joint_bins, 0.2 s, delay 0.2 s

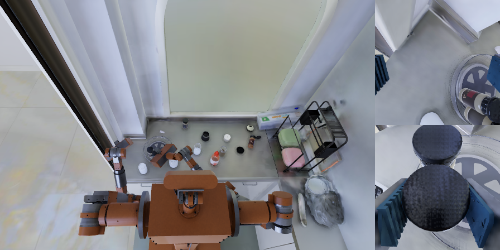R joints 128 -113 -123 -71 12 71 -9, 450 195 104, 43 54 -72, 78 -63 0, 41. L joints -104 -98 98 -136 11 116 -38, 467 385 167, 56 -1 -83, 51 -79 35, 88. Camera -171 28 1332, 57 -3 -82, -2 -100 3

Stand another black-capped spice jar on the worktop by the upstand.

135 129 124 123 132 135 135 0 128 128 128 128 128 128 128 255
